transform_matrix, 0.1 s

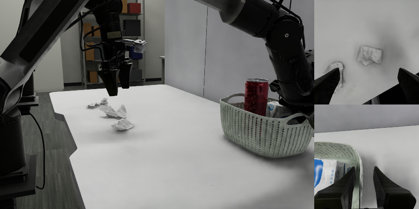R 578 -383 88, 57 10 -81, 2 -99 -11, 29. L 264 -35 115, 10 -7 -99, -55 -84 0, 98. Camera 81 -800 255, 35 91 -23, 93 -36 0
right matrix: 0.820 0.023 0.572 0.578 -0.044 -0.994 0.103 -0.383 0.571 -0.109 -0.814 0.088; gripper: 0.029
left matrix: 0.831 -0.547 0.103 0.264 -0.543 -0.837 -0.066 -0.035 0.123 -0.001 -0.992 0.115; gripper: 0.098

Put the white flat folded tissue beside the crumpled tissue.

right matrix: 0.820 0.024 0.572 0.580 -0.045 -0.993 0.108 -0.381 0.571 -0.114 -0.813 0.083; gripper: 0.030
left matrix: 0.798 -0.597 0.084 0.256 -0.594 -0.802 -0.056 -0.037 0.101 -0.005 -0.995 0.103; gripper: 0.099
